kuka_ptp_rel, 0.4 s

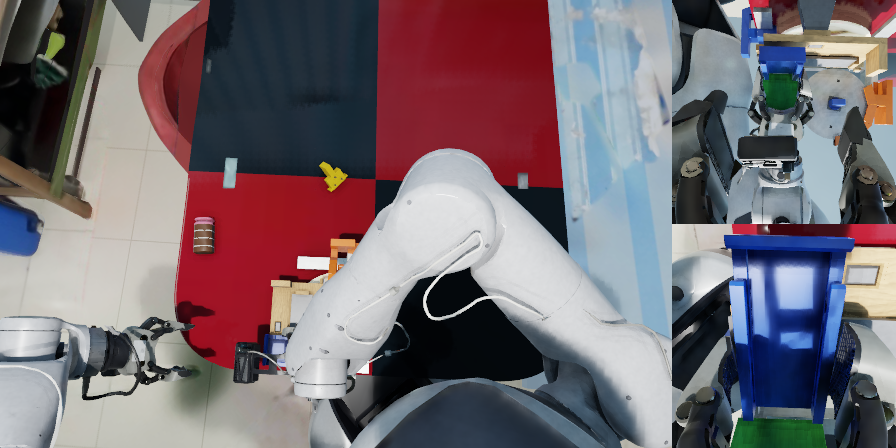R joints 29 -97 -43 -110 57 34 12, 264 71 96, 15 22 -96, 77 -64 -2, 64. L joints -26 -68 73 -63 -103 37 -78, 393 210 178, -46 -52 -72, 77 -64 -3, 68. Camera 253 -33 994, 17 -14 -97, -64 -77 0

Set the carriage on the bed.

R: PTP_REL {A1 0.26, A2 0.39, A3 -0.43, A4 0.07, A5 -0.40, A6 -0.52, A7 0.27}
R: GRIP(23.7)
L: GRIP(68.1)
